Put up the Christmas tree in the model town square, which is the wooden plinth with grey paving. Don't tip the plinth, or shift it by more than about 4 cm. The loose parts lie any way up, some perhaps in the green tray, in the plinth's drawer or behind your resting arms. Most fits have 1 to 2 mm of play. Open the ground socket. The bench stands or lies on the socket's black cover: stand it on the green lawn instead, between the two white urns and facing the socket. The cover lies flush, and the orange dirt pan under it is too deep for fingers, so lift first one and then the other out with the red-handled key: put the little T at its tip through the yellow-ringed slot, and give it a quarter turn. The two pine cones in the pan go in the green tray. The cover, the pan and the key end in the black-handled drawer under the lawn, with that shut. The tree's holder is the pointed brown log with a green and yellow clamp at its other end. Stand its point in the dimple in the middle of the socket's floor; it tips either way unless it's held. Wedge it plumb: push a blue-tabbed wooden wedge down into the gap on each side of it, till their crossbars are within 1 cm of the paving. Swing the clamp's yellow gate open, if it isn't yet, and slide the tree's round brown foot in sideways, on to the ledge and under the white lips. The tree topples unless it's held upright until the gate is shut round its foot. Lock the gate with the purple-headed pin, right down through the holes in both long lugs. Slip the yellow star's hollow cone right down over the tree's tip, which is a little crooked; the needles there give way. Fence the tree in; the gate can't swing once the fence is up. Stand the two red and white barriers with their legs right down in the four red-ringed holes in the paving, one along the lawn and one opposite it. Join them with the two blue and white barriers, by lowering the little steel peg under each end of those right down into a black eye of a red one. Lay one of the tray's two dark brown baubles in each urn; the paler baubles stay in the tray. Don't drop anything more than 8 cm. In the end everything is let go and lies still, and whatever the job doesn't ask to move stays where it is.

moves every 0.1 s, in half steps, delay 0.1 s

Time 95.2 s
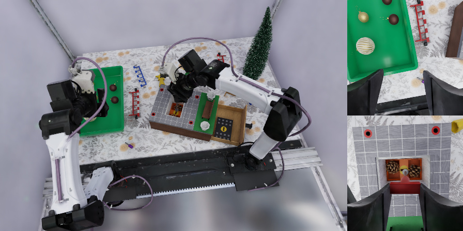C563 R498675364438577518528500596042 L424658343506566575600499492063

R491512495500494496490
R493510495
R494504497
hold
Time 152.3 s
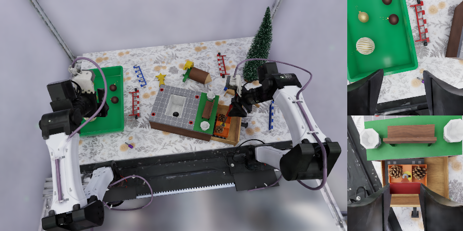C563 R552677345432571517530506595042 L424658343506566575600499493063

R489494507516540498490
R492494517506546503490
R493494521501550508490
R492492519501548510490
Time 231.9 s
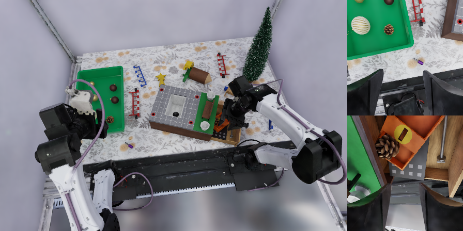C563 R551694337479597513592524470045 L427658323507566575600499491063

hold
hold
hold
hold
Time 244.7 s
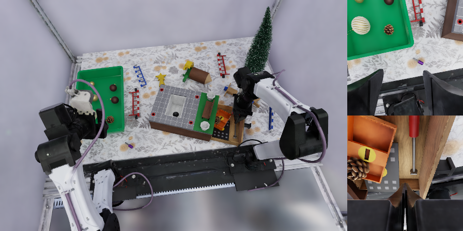C563 R566698344499600500597501477000 L427658323507566575600499491063

R501480494
R500482496
R500486498
R500492498
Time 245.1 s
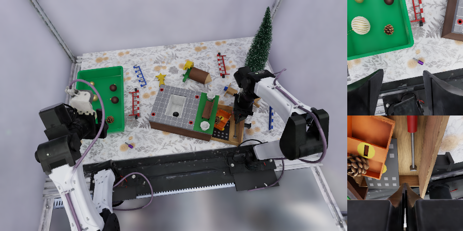C563 R566695343499600500597501476000 L427658323507566575600499491063

hold
hold
hold
hold
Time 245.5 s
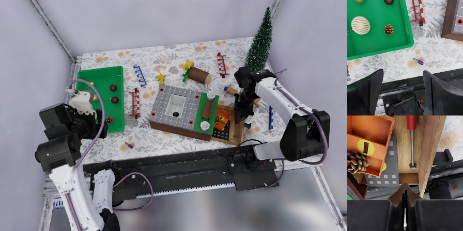C563 R566695343500600500597500476000 L427658323507566575600499491063

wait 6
R481508510504520500516
R460514515508542503516
R444522512506552503515
R441530509504556504500
R452536498498550502500
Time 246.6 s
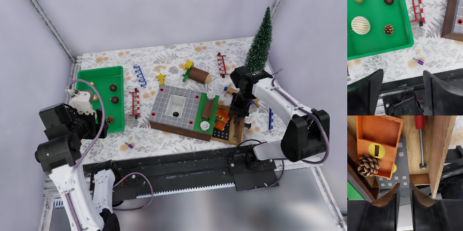C563 R559695344499600504592503461016 L427658323507566575600499491063

R461540491494544501500
R480534484490532499500
R494526481490520497500
R504522484490512497500
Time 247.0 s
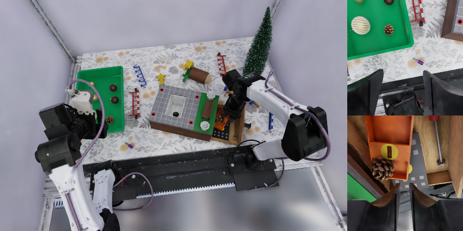C563 R554698344498600504585503447016 L427658323507566575600499491063

R506520485490506497500
R506520483490504497500
R508520483490504497500
R508520483490502497500
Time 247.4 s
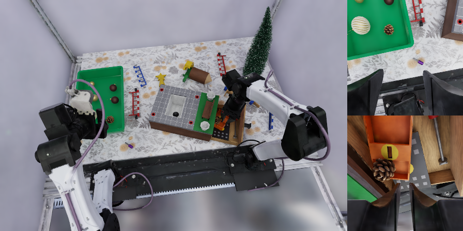C563 R554698344498600503584503445016 L427658323507566575600499491063

R508520483490502497500
R506516487492502497500
R503510492
R500504498
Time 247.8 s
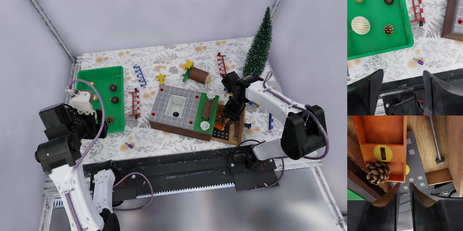C563 R555700342500600500583500445016 L427658323507566575600499491063

hold
hold
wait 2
R497504508504498502500
R494510515506498503500
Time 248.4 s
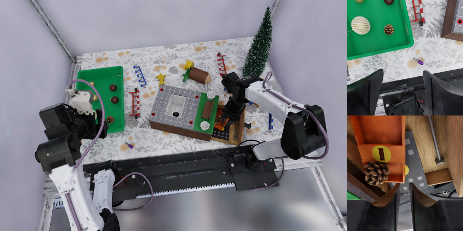C563 R555700342500600500583500444016 L427658323507566575600499491063

R492520515506496503500
R492526513506496503500
R495530507
R498528504502496502500
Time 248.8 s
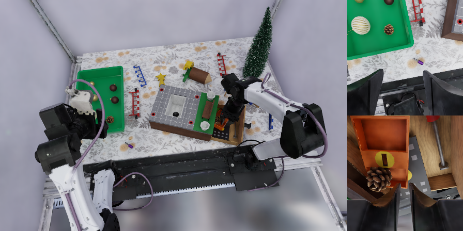C563 R554704343499600501583501444016 L427658323507566575600499491063

R498518500498496500500
R500508496
R500502496
R500498496
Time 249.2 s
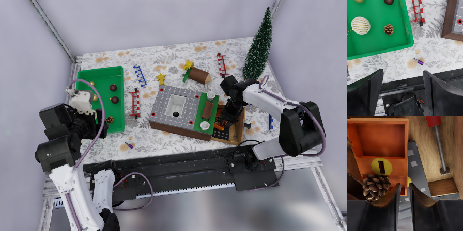C563 R554706343500600500583500444016 L427658323507566575600499491063

R500498496
hold
hold
hold
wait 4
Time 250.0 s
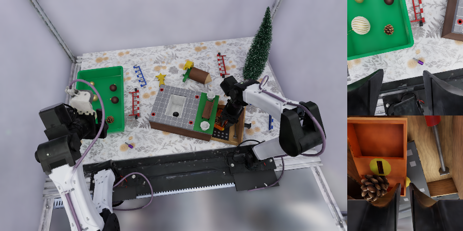C563 R554707343500600500583500445016 L427658323507566575600499491063

hold
hold
hold
hold
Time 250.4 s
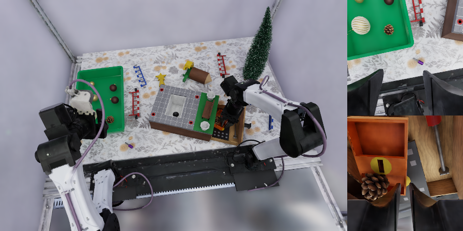C563 R554706343500600500584501446016 L427658323507566575600499491063

R498500500498500500484
R498500500498500500484
R498500500498500500491
hold
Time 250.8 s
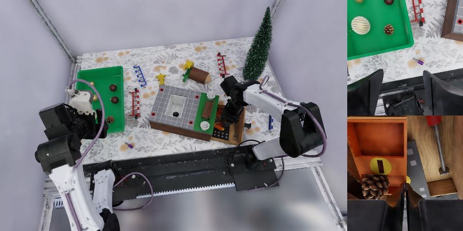C563 R554706342499600500584501446003 L427658323507566575600499491063

hold
hold
R510498497500492498498
R521494492500484498498
R527494489500476498498
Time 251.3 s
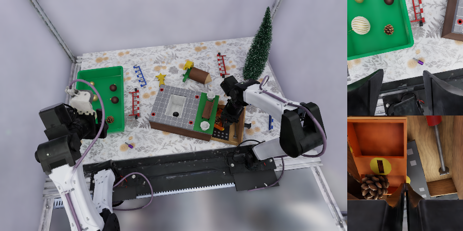C563 R554706342499600500585501448003 L427658323507566575600499491063

R534494488502470498498
R536496486502470498498
R536498484502470498498
R536498482502472498498
